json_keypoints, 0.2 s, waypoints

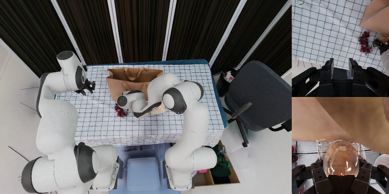R 459 83 23, 37 -12 -92, -4 -99 11, 60. L 385 335 350, 0 0 -100, 28 -96 0, 32. Camera -128 -19 1227, 48 -1 -88, 0 -100 0
{"right": {"points": [414.0, 97.3, 133.1, 460.2, 122.8, 18.1, 457.3, 43.3, 27.2]}, "left": {"points": [384.8, 334.3, 469.6, 392.0, 309.7, 349.6, 377.4, 359.4, 349.7]}}

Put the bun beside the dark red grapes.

{"right": {"points": [411.8, 95.6, 152.0, 458.4, 121.1, 37.2, 455.6, 41.7, 46.2]}, "left": {"points": [383.8, 334.5, 469.6, 391.9, 309.6, 349.6, 377.6, 359.6, 349.5]}}
